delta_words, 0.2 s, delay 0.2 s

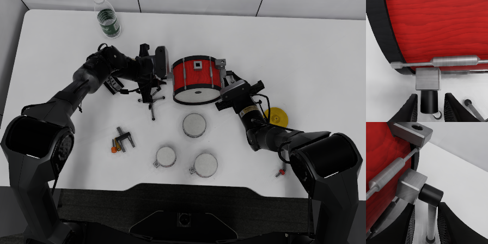R 143 809 358, -28 35 89, 87 -29 39, 20. L -66 794 356, 52 83 19, 7 18 -98, 24. Camera 864, 0 96 27, 100 0 0

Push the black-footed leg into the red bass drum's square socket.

R right 3 up 2 away 1 cw 1 open 1 L up 7 cw 1 close 1
